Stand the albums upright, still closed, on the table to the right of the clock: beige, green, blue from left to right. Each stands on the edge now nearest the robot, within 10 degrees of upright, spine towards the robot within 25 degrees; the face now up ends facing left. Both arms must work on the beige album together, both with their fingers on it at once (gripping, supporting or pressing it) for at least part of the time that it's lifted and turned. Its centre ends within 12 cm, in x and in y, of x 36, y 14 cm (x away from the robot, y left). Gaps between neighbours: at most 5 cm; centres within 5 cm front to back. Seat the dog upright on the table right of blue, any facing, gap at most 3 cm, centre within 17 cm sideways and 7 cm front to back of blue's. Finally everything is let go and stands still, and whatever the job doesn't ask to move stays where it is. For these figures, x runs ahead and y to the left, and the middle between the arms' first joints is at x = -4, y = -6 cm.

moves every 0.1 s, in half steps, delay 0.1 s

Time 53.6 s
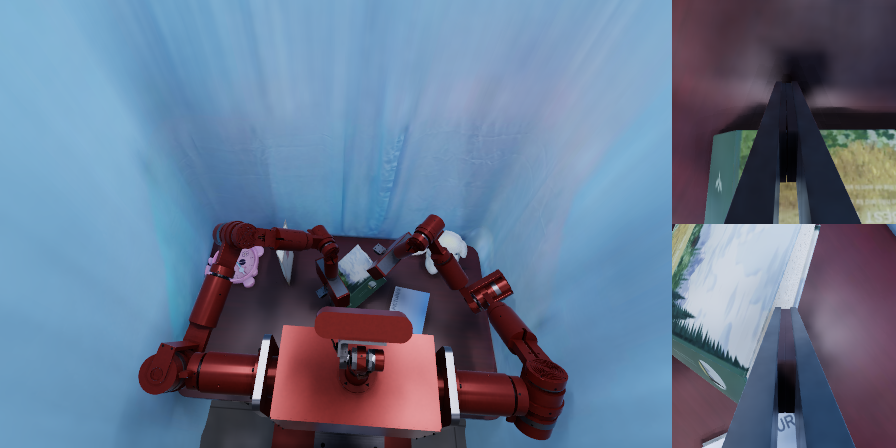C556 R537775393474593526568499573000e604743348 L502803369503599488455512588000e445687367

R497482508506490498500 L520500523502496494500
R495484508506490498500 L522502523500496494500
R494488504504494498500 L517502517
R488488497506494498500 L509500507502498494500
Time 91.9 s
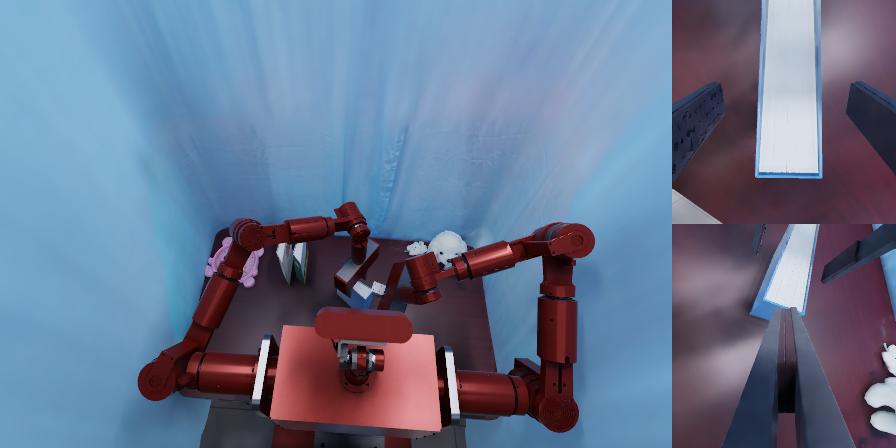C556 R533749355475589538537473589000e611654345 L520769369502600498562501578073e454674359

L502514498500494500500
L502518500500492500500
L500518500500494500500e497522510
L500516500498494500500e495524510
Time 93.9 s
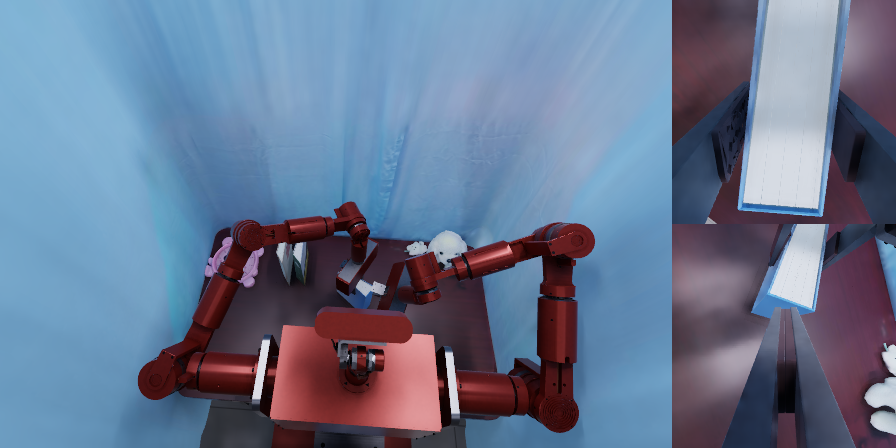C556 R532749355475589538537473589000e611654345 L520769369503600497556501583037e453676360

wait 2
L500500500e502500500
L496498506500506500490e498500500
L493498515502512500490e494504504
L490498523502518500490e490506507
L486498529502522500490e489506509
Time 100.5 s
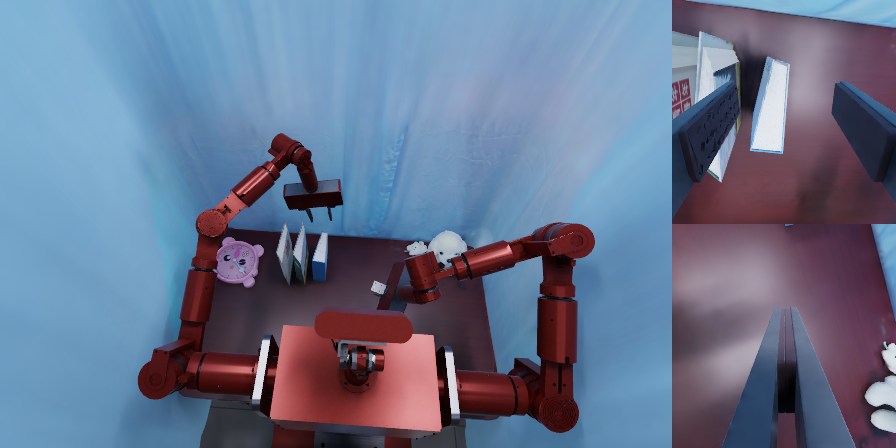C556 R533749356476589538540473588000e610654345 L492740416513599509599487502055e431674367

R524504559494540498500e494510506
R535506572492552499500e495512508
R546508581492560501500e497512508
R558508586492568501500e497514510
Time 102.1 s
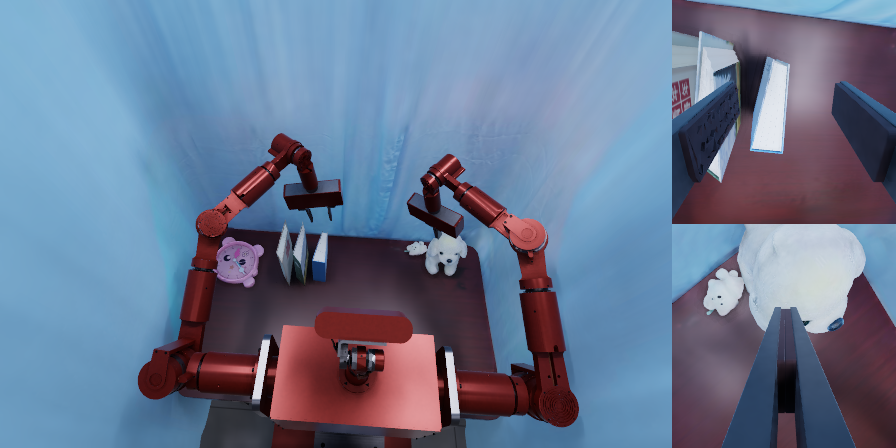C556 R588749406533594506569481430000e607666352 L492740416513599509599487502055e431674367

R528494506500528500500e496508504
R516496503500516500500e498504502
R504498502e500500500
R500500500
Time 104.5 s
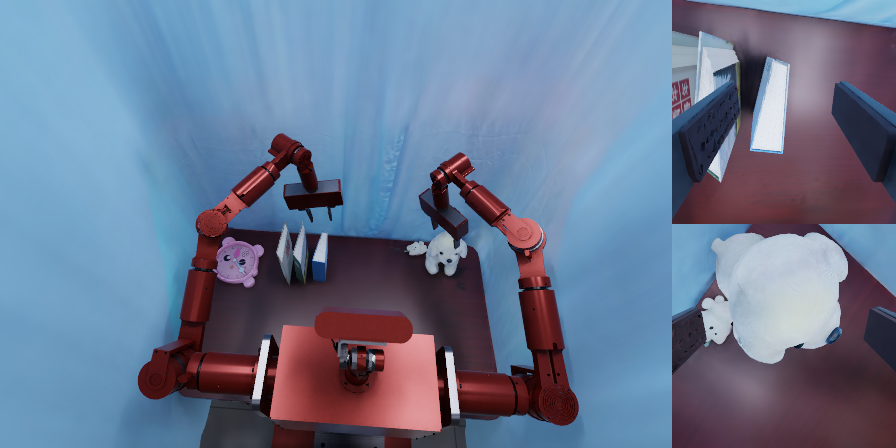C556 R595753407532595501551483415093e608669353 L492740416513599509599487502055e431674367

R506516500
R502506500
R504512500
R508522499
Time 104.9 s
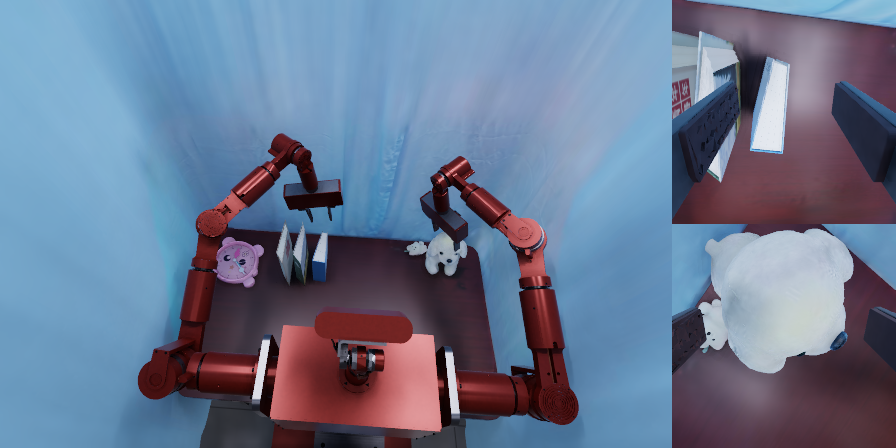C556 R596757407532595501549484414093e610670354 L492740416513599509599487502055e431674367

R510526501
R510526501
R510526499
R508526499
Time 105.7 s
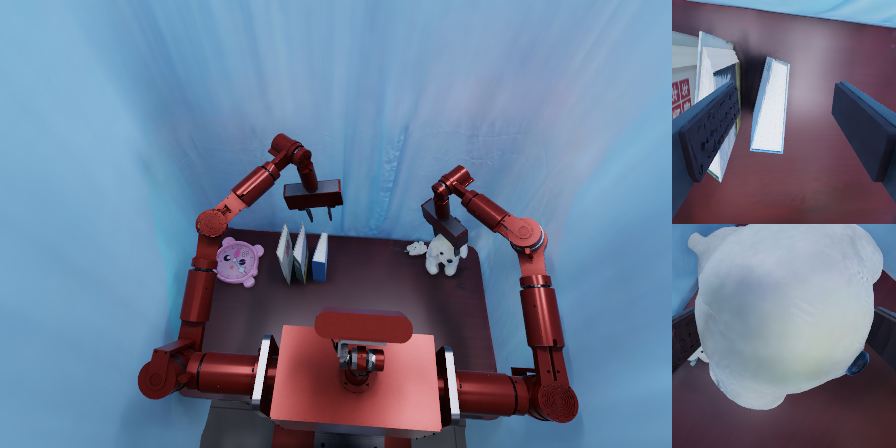C556 R599765407532595501549484414092e612674355 L492740416513599509599487502055e431674367

R500500500500500500488
R500500500500500500488
R500500500500500500488
R500500500500500500494
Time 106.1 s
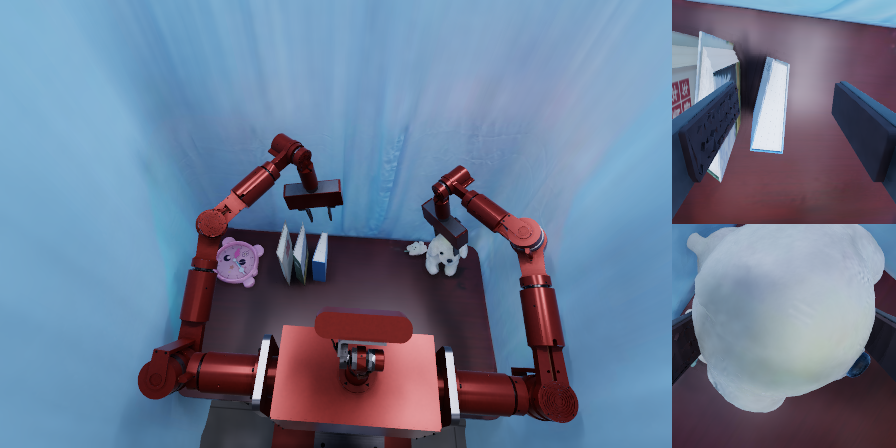C556 R599766407532595500549484414085e613674355 L492740416513599509599487502055e431674367

R500500500500500500494
R500488500500500500494
R500476500500500500504
R500472500
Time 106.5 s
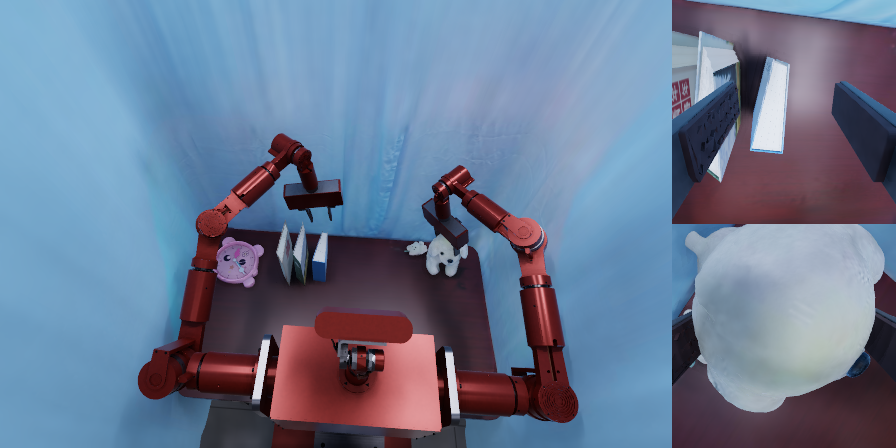C556 R599765407533595500548483414085e613674355 L492740416513599509599487502055e431674367

R500472500
R500472500
R500472500
R500472500
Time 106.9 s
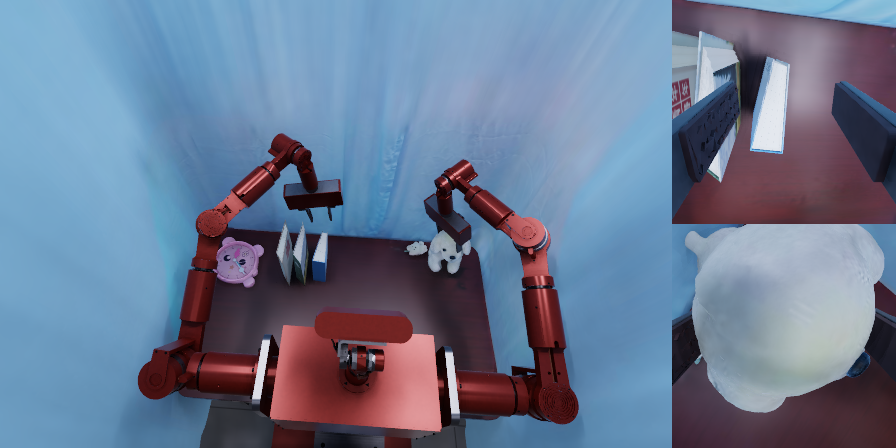C556 R600759407533594500548483414085e612671354 L492740416513599509599487502055e431674367

R500472500
R500472502
R500472502
R500470500
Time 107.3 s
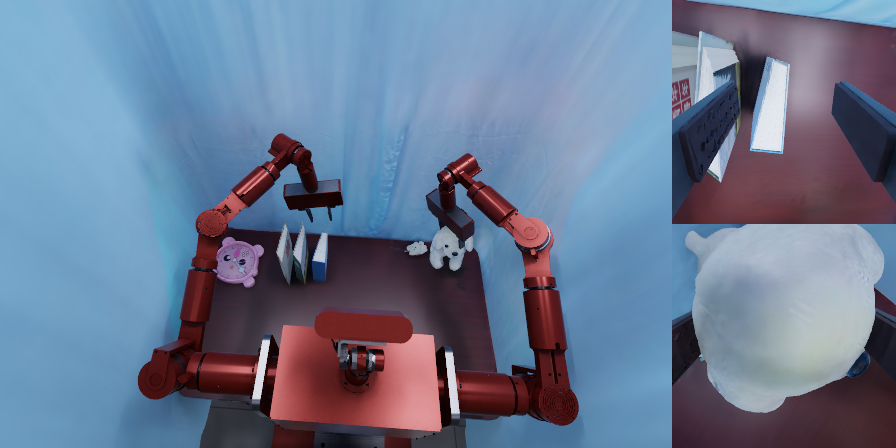C556 R600753407533594500548483414085e612668353 L492740416513599509599487502055e431674367

R500472500
R500472500
R498472500
R498472500
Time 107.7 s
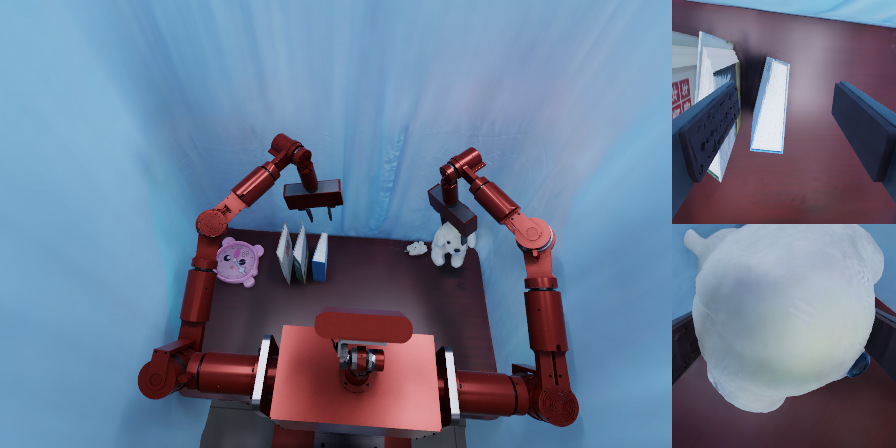C556 R600747407533594500548483414085e611666352 L492740416513599509599487502055e431674367

R500474500
R500486500
R500496500
hold
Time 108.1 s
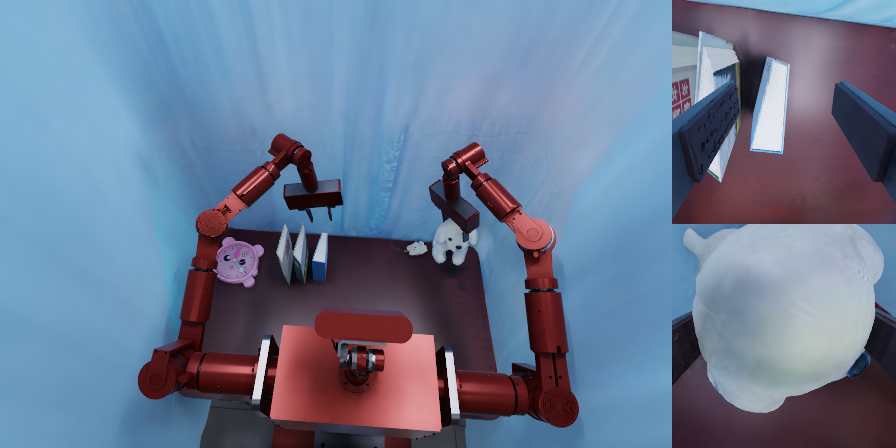C556 R600743407533594500548484414085e610664351 L492740416513599509599487502055e431674367

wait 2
R498500500500498500500e500500500
R492502501498490502500e500500500
R484506503496482502500e498500500
R476510506496476502500e496502500
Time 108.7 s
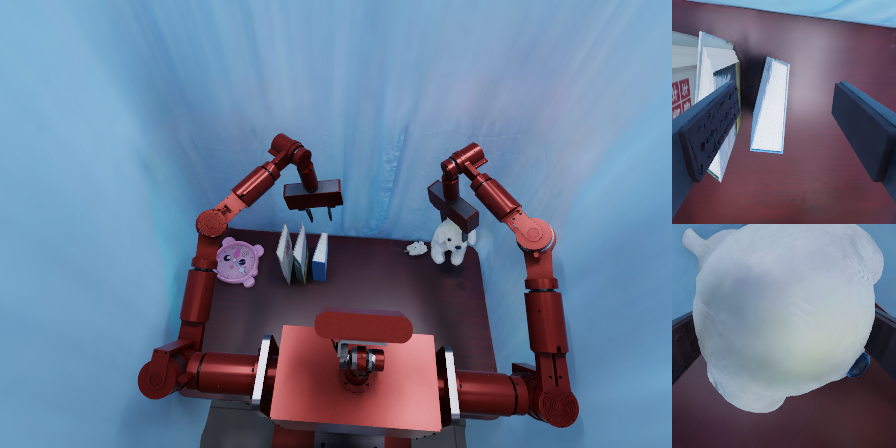C556 R599743407532595501552483417085e610664351 L492740416513599509599487502055e431674367

R468512506496468504500e498502500
R460512509496460506500e500500500
R455514509494454506500e496500500
R448514506494448506500e496502500
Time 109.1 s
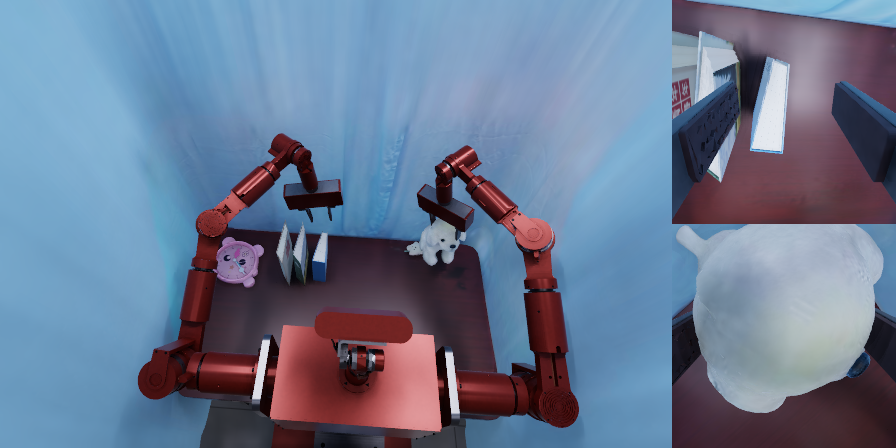C556 R591745409528596506573483434085e609664351 L492740416513599509599487502055e431674367

R442514504494444506500e496500500
R436516504496440506500e494502500
R432516503496436506500e494502500
R428514499498434506500e494502500
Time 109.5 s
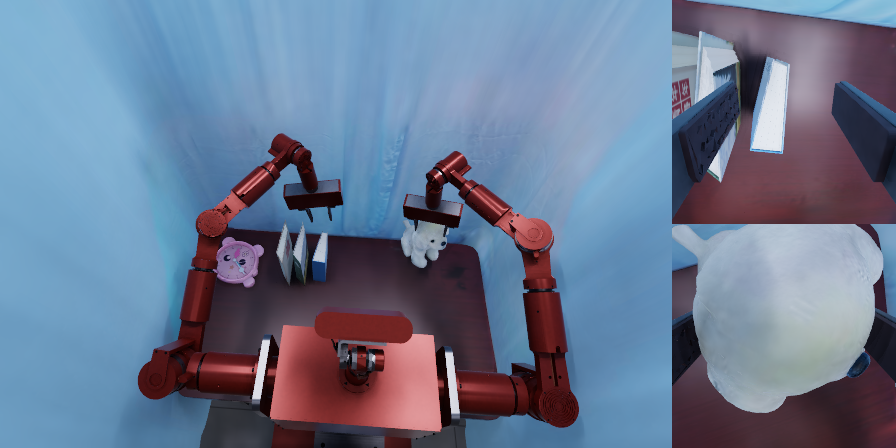C556 R579748410519597513595485472085e609665351 L492740416513599509599487502055e431674367

R426512497498434506500e494502500
R423510493500432504500e492504501
R421508489502432504500e494502500
R419506487502432506500e494502500
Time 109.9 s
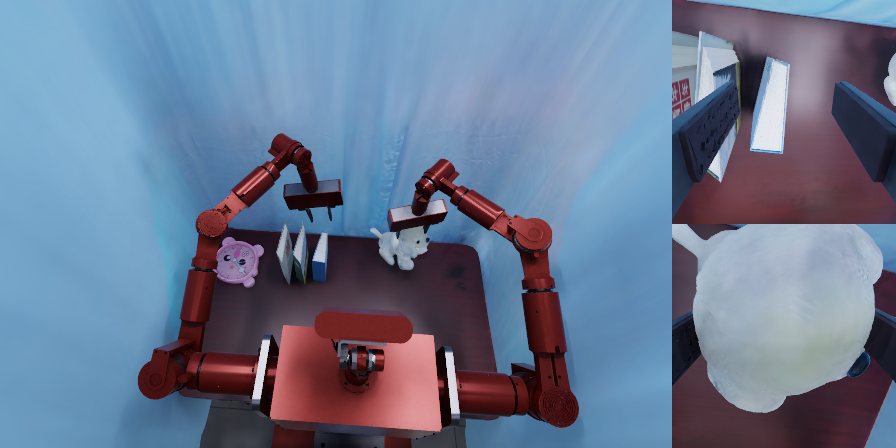C556 R563751409507598519597489522085e607665352 L492740416513599509599487502055e431674367

R423504485504434506500e494502500
R425504481506436504500e494502500
R426500479506440504500e492502501
R430498479506444504500e494502500
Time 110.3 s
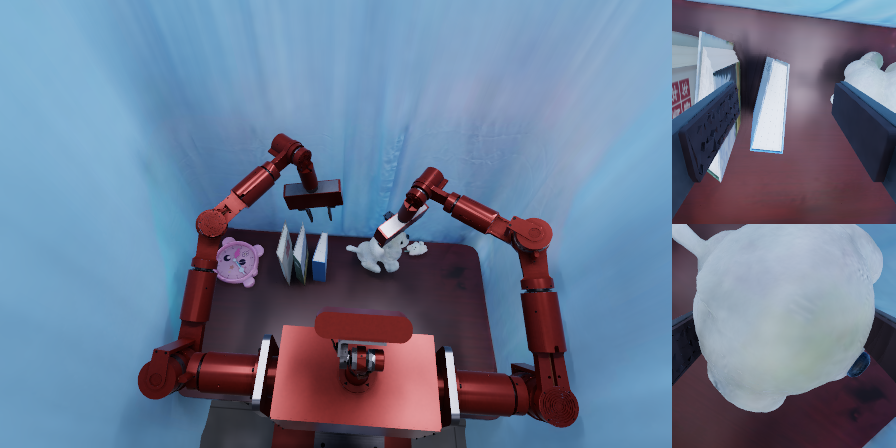C556 R546752405494597522575490565085e606665352 L492740416513599509599487502055e431674367

R436498478508448503500e496502500
R442498478508452503500e498502500
R450496479508458503500e498502500
R459496483506466504500e498500500
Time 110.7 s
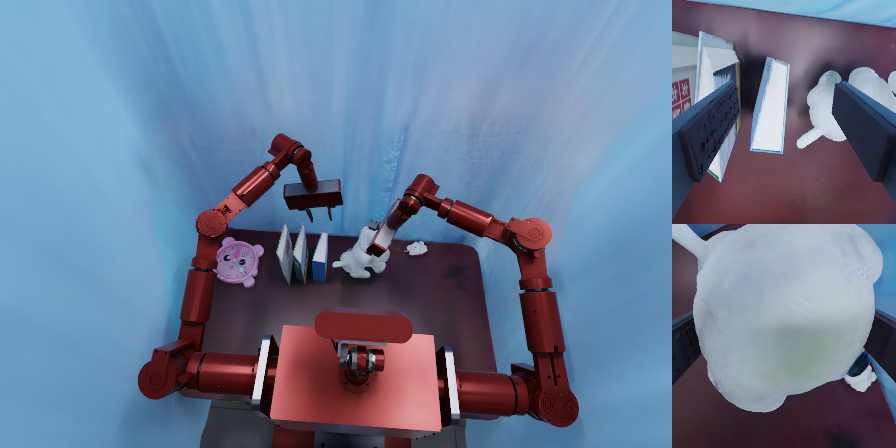C556 R533751401483596523546487588085e605666352 L492740416513599509599487502055e431674367

R467496486504472502500e496500500
R475496490504480502500e496500500
R483498493504490502500e500500500
R494500496e500500500
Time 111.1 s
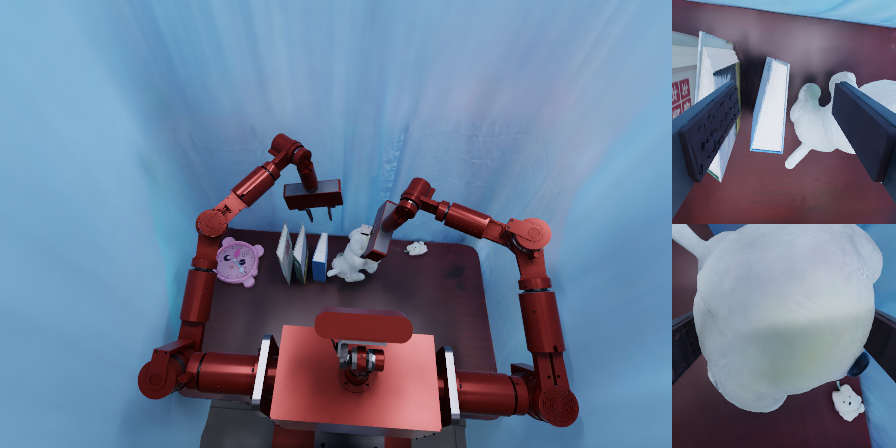C556 R527751398477595523529484594085e604666352 L492740416513599509599487502055e431674367

hold
hold
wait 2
R500510500
R502522500
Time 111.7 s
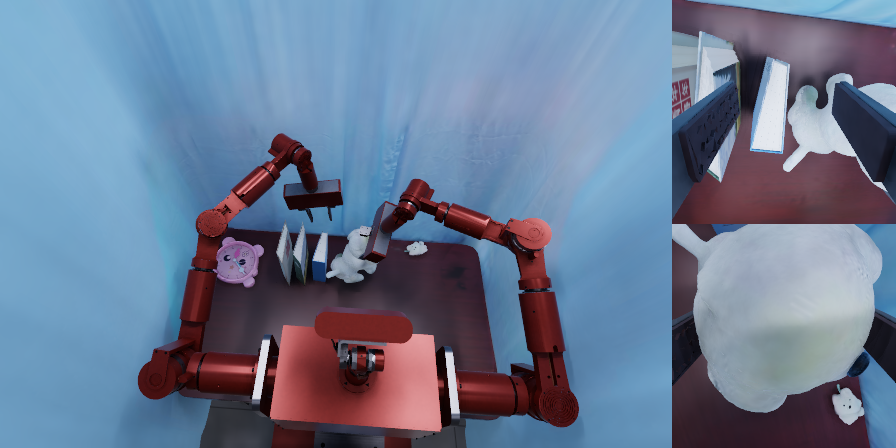C556 R526751397477594524528483594084e605666352 L492740416513599509599487502055e431674367

R502528500502500502500
R502528500
R502526502
R502526500502500502500
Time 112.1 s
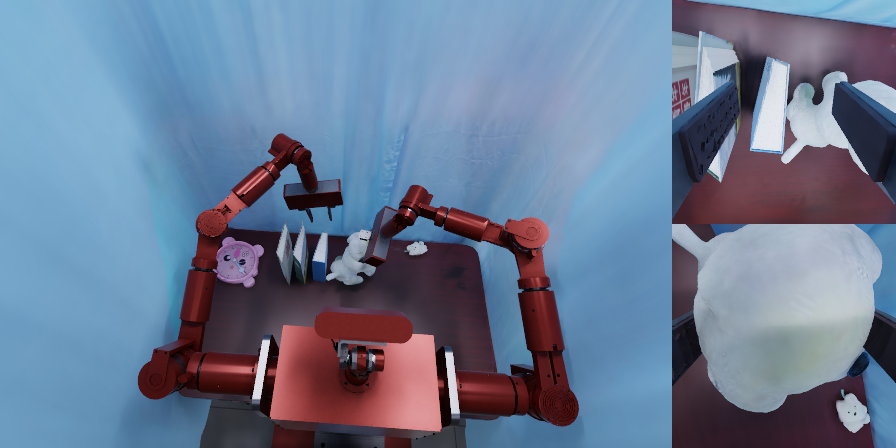C556 R527757397476594525528483594084e605668353 L492740416513599509599487502055e431674367

R502528500
R502528500502500502500
R502520500
R500514500e508516505
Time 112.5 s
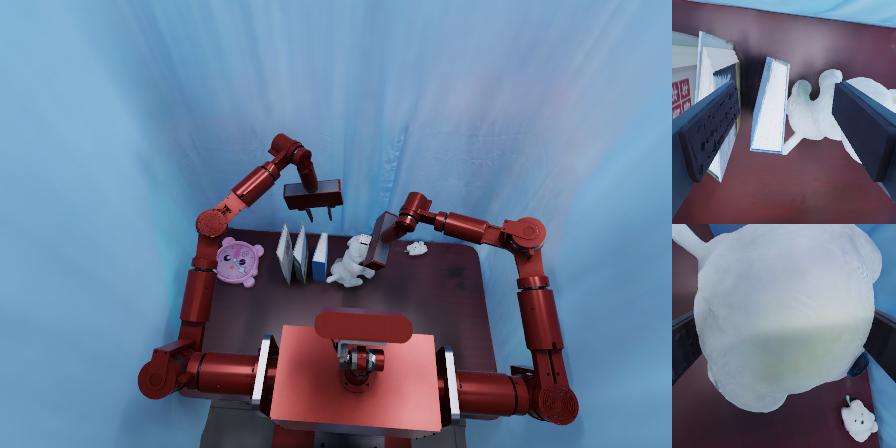C556 R527762397475593526529482594084e606671354 L492740416513599509599487502055e431674367

R500512500e506516506
R500512498
R500510500
R500510500
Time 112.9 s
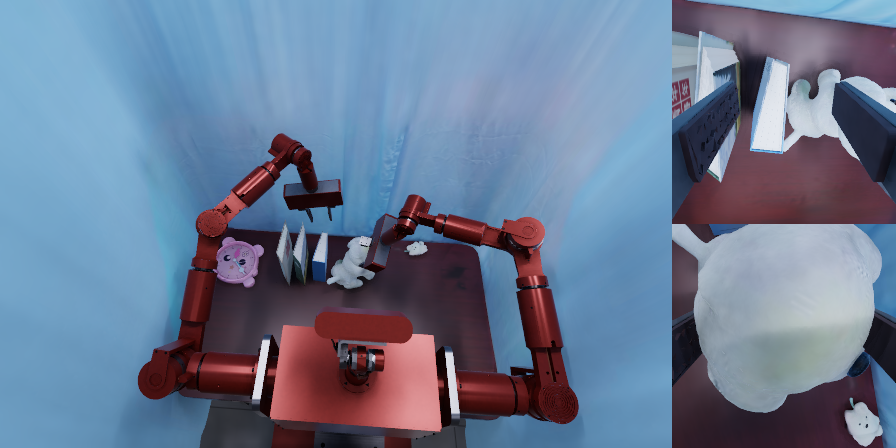C556 R527765397475593526529482594084e607673355 L492740416513599509599487502055e431674367

R500506500500500502514
R500502500500500502510
R500500500500500500505
hold
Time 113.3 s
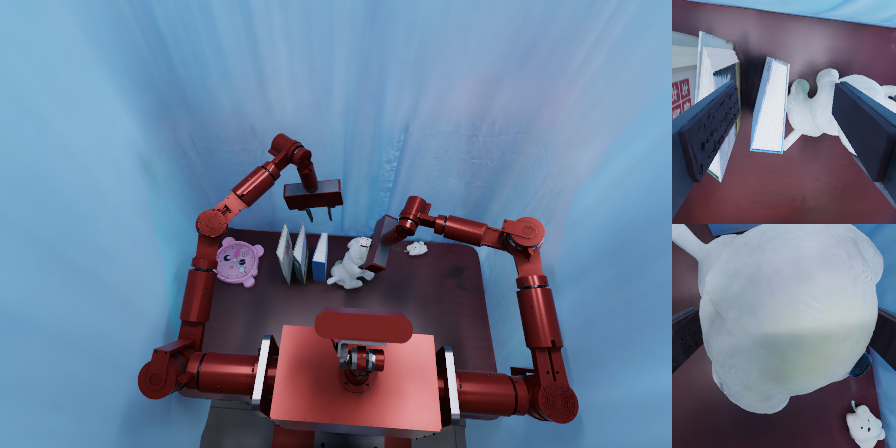C556 R527765398474593526529482594093e607673355 L492740416513599509599487502055e431674367

hold
hold
R504488496
R506478494
R508472493
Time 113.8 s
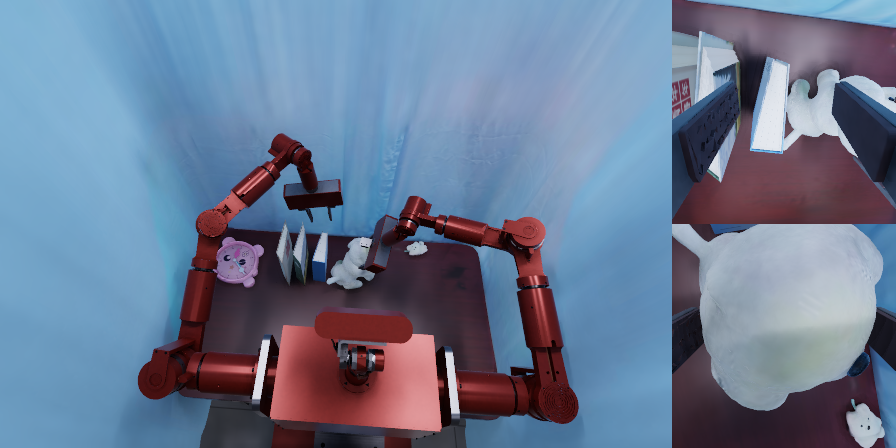C556 R528764397474593526529482594093e608673355 L492740416513599509599487502055e431674367

R508474493
R508474493
R508474493
R508474493
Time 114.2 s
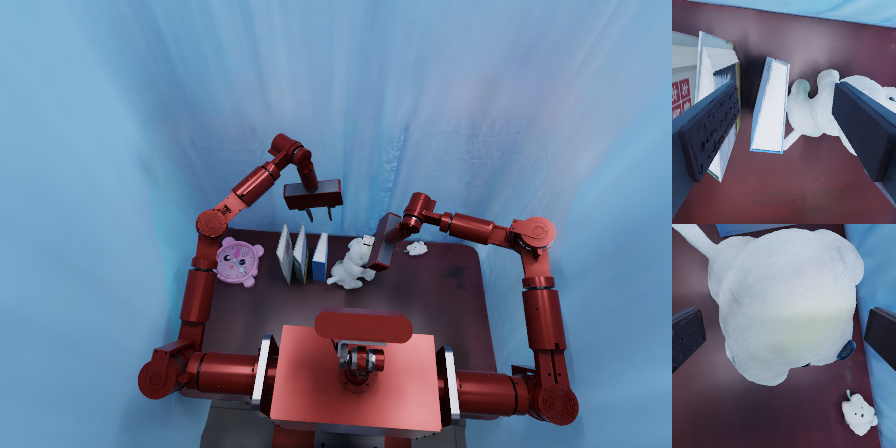C556 R529759395474593526529482594093e610669353 L492740416513599509599487502055e431674367

R508474493
R508474493
R508472493
R508472493
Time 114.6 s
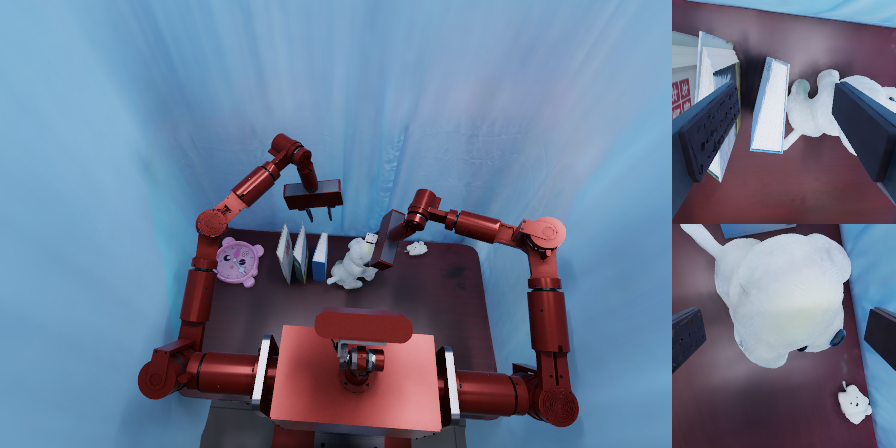C556 R531754394474593526529482594093e612666352 L492740416513599509599487502055e431674367

R506474494
R504488496
hold
hold
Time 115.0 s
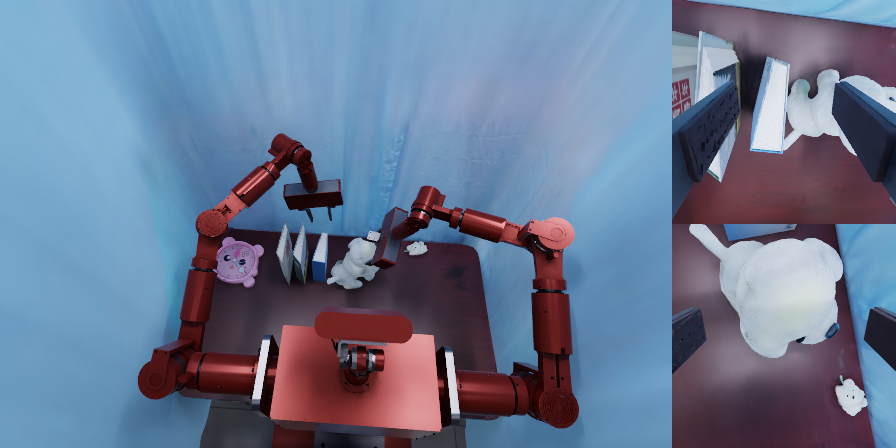C556 R532750393474593526529482594093e613663350 L492740416513599509599487502055e431674367

hold
hold
hold
hold
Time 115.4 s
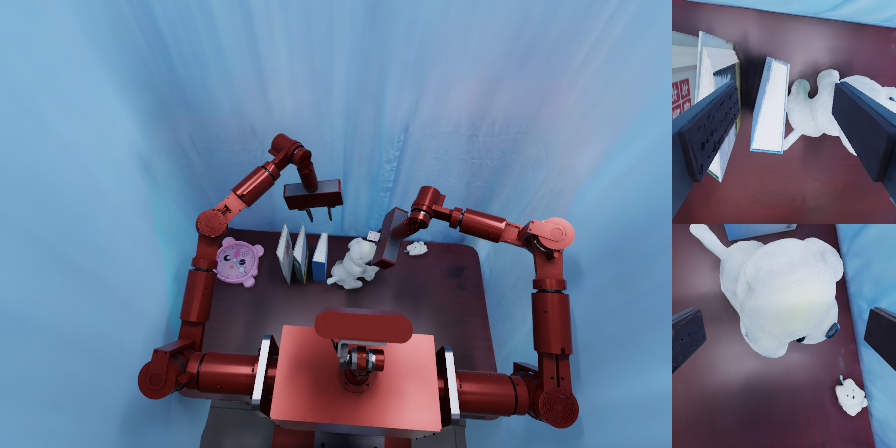C556 R532750393474593526529482594093e613663350 L492740416513599509599487502055e431674367

hold
hold
hold
hold
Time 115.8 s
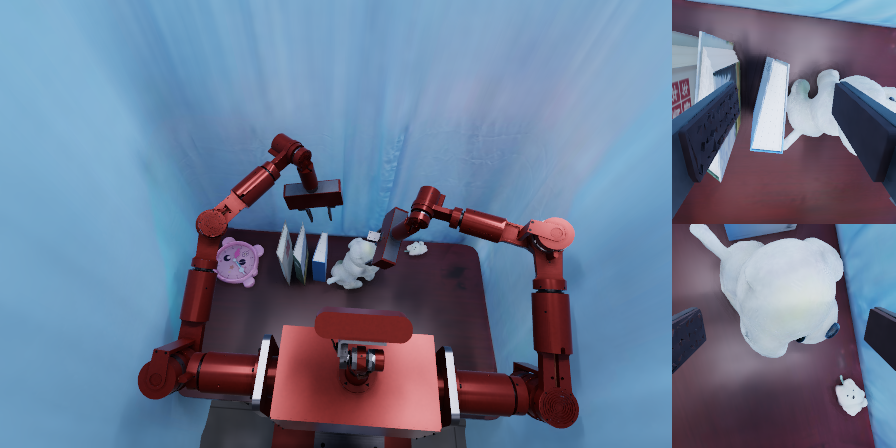C556 R532750393474593526529482594093e613663350 L492740416513599509599487502055e431674367

hold
hold
hold
hold
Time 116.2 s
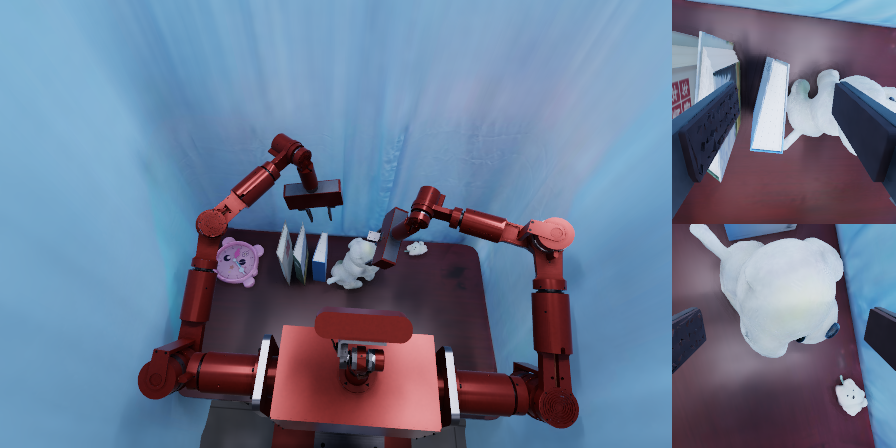C556 R532750393474593526529482594093e613663350 L492740416513599509599487502055e431674367

done
